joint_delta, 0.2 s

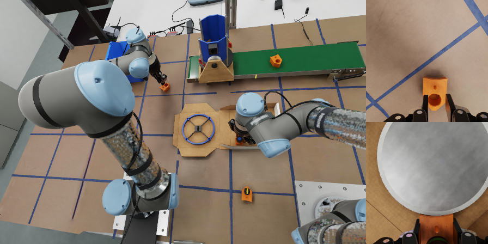R joints 120 -83 133 -142 -90 74, 293 -55 32, 0 0 -100, -68 -73 0, 39. L joints -79 -112 -105 -52 90 228, 594 358 73, 0 0 -100, 59 81 0, 25. Camera -2 2 859, 40 24 -89, 9 -97 -22

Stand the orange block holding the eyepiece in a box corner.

R498506502494500499461 L500500500500500500499
